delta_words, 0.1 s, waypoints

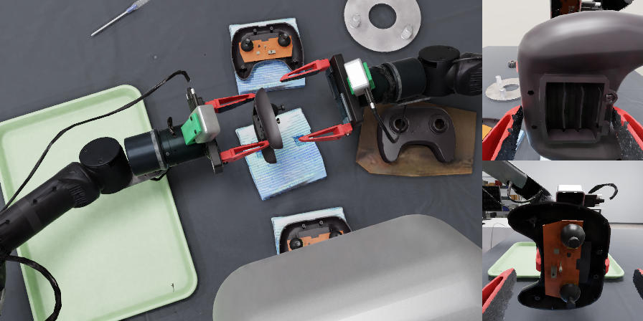R 84 850 272, -95 -12 -29, -29 -2 96, 88. L 22 864 256, 96 1 29, 29 0 -96, 66. Camera 1002, 0 98 22, 100 0 0

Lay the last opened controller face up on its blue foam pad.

R left 29 up 2 near 7 tipaway 0 L near 1 tipaway 0 close 40
